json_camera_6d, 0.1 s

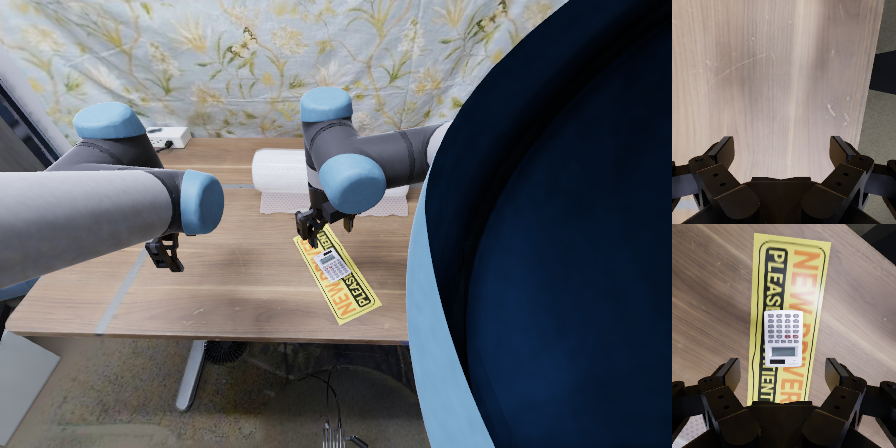R -10 23 666, 2 68 74, -84 40 -35, 75. L -310 54 644, 1 68 74, 3 74 -68, 85. Camera 627, -2 -67 -74
{"right": {"position": [-0.010, 0.023, 0.666], "rotation": [0.535, 0.617, -0.577, -0.845, 0.403, -0.352], "gripper": 0.075}, "left": {"position": [-0.310, 0.054, 0.644], "rotation": [0.999, -0.035, 0.012, 0.034, 0.736, -0.676], "gripper": 0.085}}

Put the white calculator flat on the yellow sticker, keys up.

{"done": true}
